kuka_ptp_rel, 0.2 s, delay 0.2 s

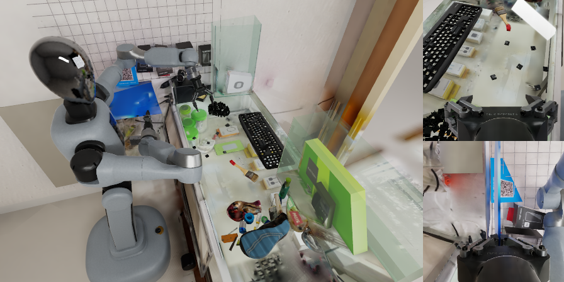R joints -160 -77 88 124 -9 -28 27, 224 283 139, 9 100 -1, 0 1 100, 4. L joints 141 26 -105 -82 -48 30 68, 549 235 125, 17 -56 -81, -96 -29 -1, 102. Camera 255 -861 983, 20 68 -70, 96 -28 0

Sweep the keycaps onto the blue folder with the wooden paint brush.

R: PTP_REL {A1 3.56, A2 7.41, A3 -3.00, A4 -0.45, A5 -1.59, A6 7.71, A7 1.64}
R: GRIP(0.0)
L: PTP_REL {A1 -0.28, A2 0.62, A3 0.61, A4 -0.42, A5 -0.93, A6 0.44, A7 -1.26}
